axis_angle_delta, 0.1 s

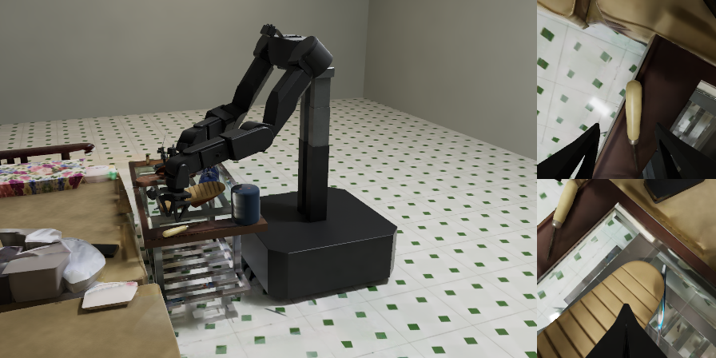R 621 127 113, 40 36 -84, 66 -75 -1, 0. L 688 360 73, 15 5 -99, 39 -92 1, 54. Base. Camera 947 1979 794, -33 -88 -34, -94 35 0

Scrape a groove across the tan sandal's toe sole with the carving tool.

right position: 0.1 -0.4 -0.8; rotation: -0.74 0.67 -0.08 0.8; gripper: 0.0
left position: 0.0 -0.1 -0.9; rotation: -0.23 0.87 0.44 1.6; gripper: 5.5
base: 0.0 0.0 0.0
